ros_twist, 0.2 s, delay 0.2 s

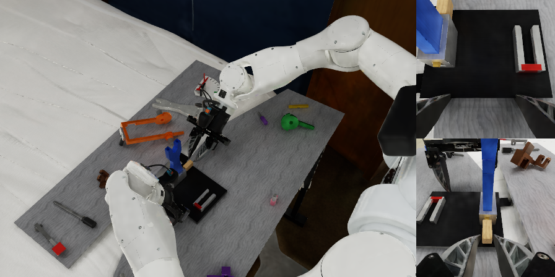R 489 -36 189, 6 78 -63, 100 -7 1, 24. L 457 118 158, -5 -42 -91, -99 11 0, 80. Camera 108 450 1038, 36 -52 -78, -82 -57 0

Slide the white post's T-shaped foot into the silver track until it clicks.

right_twist: {linear: {x: 0.068, y: -0.064, z: 0.081}, angular: {x: -0.50, y: -0.59, z: 0.78}}
right_gripper: {position: 0.024}
left_twist: {linear: {x: -0.005, y: -0.014, z: 0.000}, angular: {x: -0.01, y: 0.01, z: -0.02}}
left_gripper: {position: 0.081}
